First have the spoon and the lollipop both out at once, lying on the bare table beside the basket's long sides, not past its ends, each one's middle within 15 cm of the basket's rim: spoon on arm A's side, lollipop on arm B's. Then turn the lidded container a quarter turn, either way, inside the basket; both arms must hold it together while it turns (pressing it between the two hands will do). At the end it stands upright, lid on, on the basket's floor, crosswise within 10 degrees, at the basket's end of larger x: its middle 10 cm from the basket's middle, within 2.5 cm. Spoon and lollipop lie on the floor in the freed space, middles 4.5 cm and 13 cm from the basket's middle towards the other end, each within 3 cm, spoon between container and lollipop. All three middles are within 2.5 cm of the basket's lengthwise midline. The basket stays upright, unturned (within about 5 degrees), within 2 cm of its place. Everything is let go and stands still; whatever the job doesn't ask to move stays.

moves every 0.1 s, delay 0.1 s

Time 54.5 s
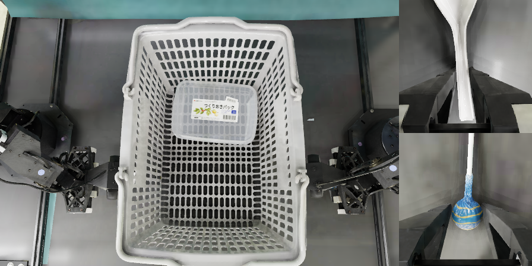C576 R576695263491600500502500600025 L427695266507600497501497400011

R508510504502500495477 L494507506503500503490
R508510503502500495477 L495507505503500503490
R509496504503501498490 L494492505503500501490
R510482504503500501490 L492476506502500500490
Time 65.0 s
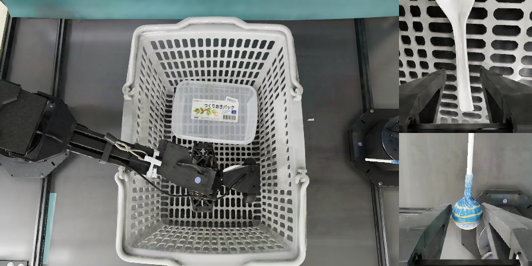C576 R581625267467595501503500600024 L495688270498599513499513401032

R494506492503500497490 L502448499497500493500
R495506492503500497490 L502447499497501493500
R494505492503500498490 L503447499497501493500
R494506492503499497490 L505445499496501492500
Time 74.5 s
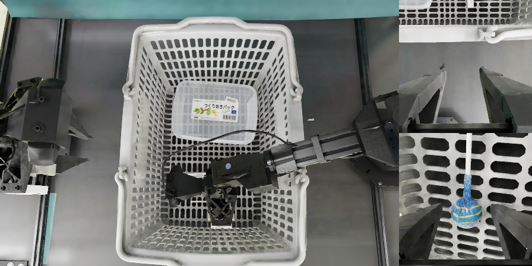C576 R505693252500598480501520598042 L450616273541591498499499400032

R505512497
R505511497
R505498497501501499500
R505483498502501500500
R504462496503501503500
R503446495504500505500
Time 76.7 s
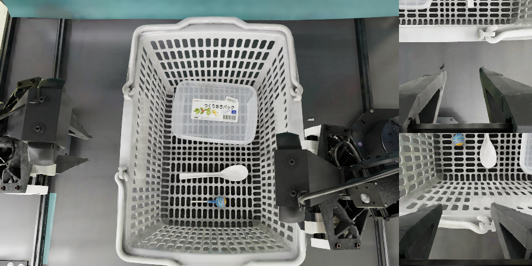C576 R532616256463593503504498600042 L450616273541591498499499400032

R522504498
R517508497501500500500
R515511497501500499500
R515510496
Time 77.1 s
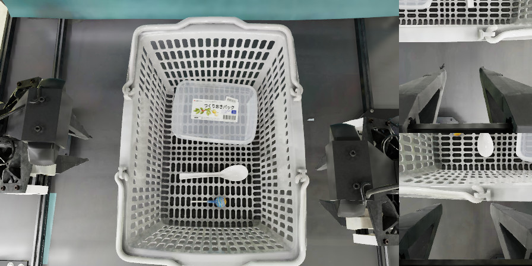C576 R543614258458591503504498600042 L450616273541591498499499400032

R512510496501499499500
R508511496
R506510495501500499500
R504510495
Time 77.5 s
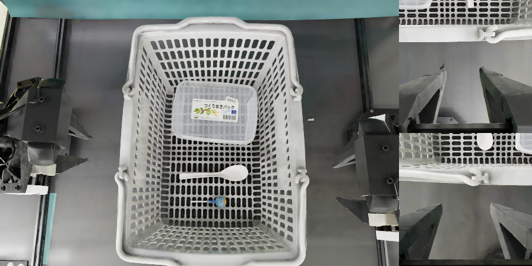C576 R548613259456590502503499600042 L450616273541591498499499400032

R504511494
R503511494
R504511494502500498500
R501511494502500498500
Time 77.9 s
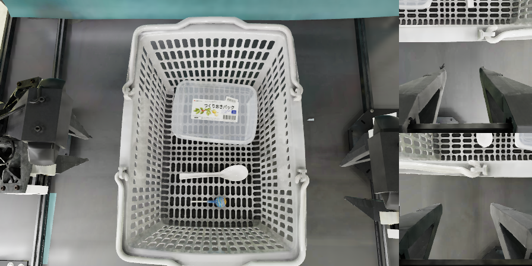C576 R551613259455589502504499600042 L450616273541591498499499400032

R498512493502499497500
R495512494502499497500
R495512494502500497500
R495511493502499497500
R495512493502499497500
R495512493502499497500
R495511493502499497500
R495512493502499497500
R495512493502499497500
R494511493502499497500
R494511493502499497500
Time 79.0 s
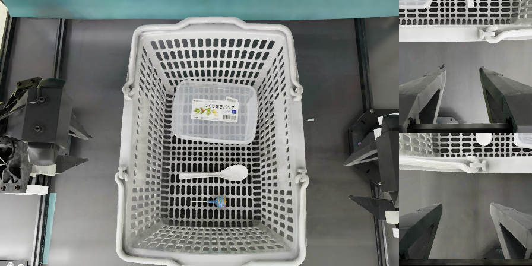C576 R552613259454589502504499600042 L450616273541591498499499400032

R495511493502499497500
R494511493502499497500
R494511493502499497500
R494512493502500497500
R494511493502500497500
R494511492502499497500
R495511492502499497500
R495512492502499496500
R494511492502499497500
R494511493501500497500
R495511492502499497500
R495511492502499497500
R494512493502500497500
R494511493501500497500
R494511493501500497500
R495511493501499496500
R494512493502500496500
R494511493502500497500
R494511494502500497500
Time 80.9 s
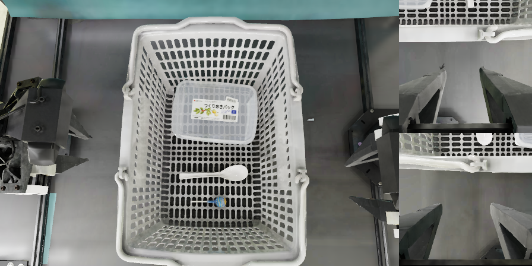C576 R552613259455589502503499600042 L450616273541591498499499400032

R494511494502500497500
R493511493502500497500
R494511493502500497500
R494511493502500497500
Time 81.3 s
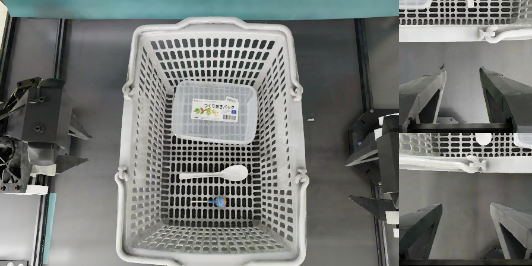C576 R552613259454589503504499600042 L450616273541591498499499400032

R494511493501499497500
R494511493501499497500
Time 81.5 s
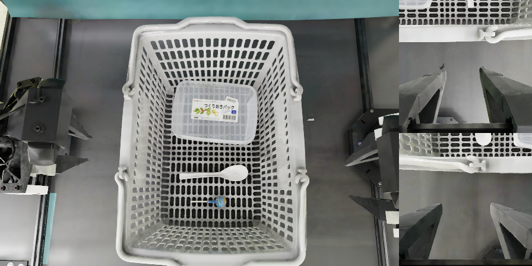C576 R552613259454589503504499600042 L450616273541591498499499400032

done
